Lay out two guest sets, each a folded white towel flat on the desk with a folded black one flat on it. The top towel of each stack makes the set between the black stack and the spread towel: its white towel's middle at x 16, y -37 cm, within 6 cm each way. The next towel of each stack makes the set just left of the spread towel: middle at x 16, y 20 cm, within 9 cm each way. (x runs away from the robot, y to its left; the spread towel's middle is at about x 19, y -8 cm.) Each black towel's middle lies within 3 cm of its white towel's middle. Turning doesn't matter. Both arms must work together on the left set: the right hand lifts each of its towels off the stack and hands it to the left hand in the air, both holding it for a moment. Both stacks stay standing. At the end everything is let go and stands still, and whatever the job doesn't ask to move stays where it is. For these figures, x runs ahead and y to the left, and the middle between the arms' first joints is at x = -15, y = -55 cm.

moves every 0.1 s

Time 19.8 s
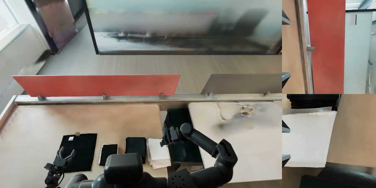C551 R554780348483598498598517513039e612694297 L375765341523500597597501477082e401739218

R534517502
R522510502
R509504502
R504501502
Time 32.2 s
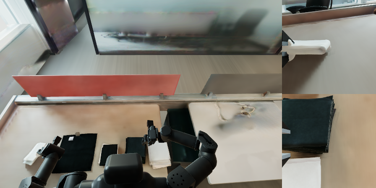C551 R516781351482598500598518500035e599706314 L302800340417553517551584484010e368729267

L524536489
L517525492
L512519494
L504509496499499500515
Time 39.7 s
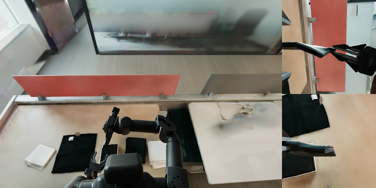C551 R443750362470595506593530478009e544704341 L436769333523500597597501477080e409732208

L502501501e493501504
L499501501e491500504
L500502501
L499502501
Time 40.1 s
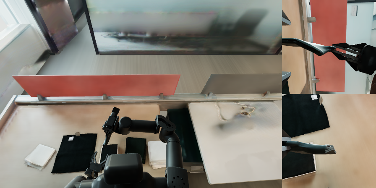C551 R443750362470595506593531478009e543704341 L436769334523500597597500477080e408732208

L498501501
hold
hold
hold
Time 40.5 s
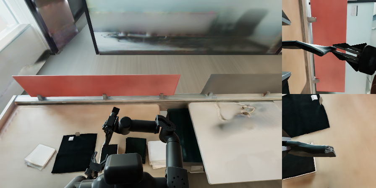C551 R443750362470595506593531478009e543704341 L436769334523500597597500477080e408732209

L501501507
L503501514
L507499529500500500492
L510498539500500500492e493524527
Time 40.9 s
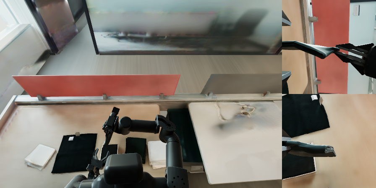C551 R443750362470595506593531478009e543704341 L437771339523502597597501477079e408736212

L509494534502500499477e492520525
L508495523502501499482
L504499510500501500460
L502499503500501500460
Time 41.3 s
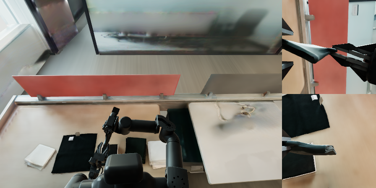C551 R443750362470595506593531478009e543704341 L439769350523500597597500477048e406742219

L501499500500500500460
L501499500500500500471
L501499500500500500484
L499499500500500500489
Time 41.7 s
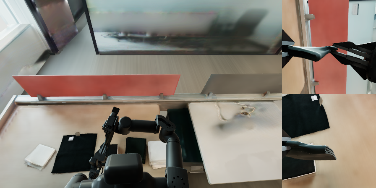C551 R442750363470595506593531478009e543704342 L439769350524500597597501476012e405742219

L499499500500500500489
L499499500500500500489
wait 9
R501500499500501500527
R501500499500501500527
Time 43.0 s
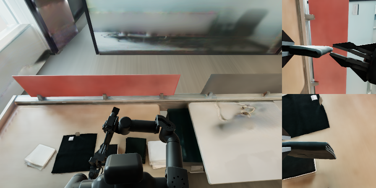C551 R443749362470595506593531478022e543704342 L439769350523501597597500477010e405742219

R500500500500500500522 L501500500500500500491
R500501501501500500506 L502500500500500500491
L502500500500500500491
L502500500
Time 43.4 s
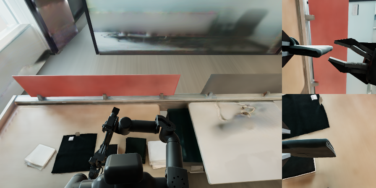C551 R443750362470595507593531478035e544704342 L439769350523501597597501477010e405742219

hold
R505493500
R510486500
R526473501 L494500501499499501491
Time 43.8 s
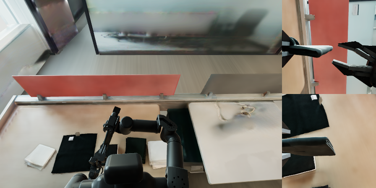C551 R446746362470595507593530478035e547702341 L439769350523501597597501477010e405741219

R539464501 L489499502497498503491
R549469502 L473498503493496507491
R553478500 L462497504490494510491
R542488500 L449495505487491514491
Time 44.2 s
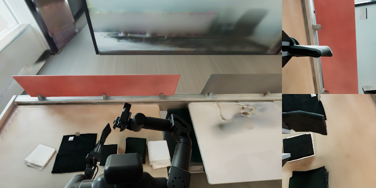C551 R464737363470595507593531478035e563699340 L429769351517512598598507482010e401738217

R526493500 L441494506485490516491
R511497498 L437492507484490516491
R504499499 L437491508484489516491
L437490508485489517491
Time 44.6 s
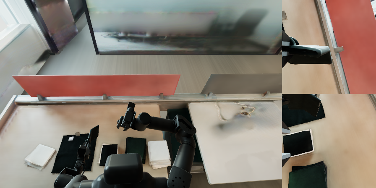C551 R470735363470595507593531478035e569698338 L401770352493542590596527495010e391733219

Re501493501 L436489509486490517491
Re501493501 L434492507486490517491
L433494506486490516491
L433498503486491515491
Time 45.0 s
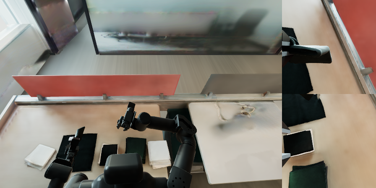C551 R470735363470595507593531478035e569697338 L375769352470558576588547499010e382734230

L430502501486490515491
L431508497486490515491
L431509495487491514491
L431512492486491513491
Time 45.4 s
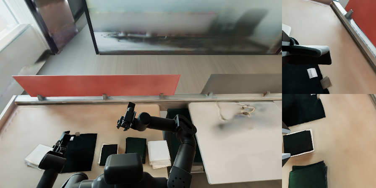C551 R470735363470595507593531478035e569697338 L350772350451563560578562499010e373730240

L430514490486491513491
L431514491486491513491
L432515489486491513491
L432514490486491513491
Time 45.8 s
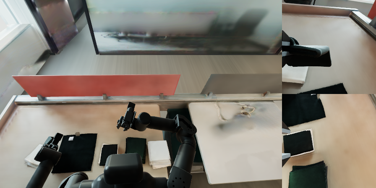C551 R470735363470595507593531478035e569697338 L319778345431562537565576493010e365722251

L432514490486491513491
L441513491488492512491
L450513491490493510491
L473521491492495507491
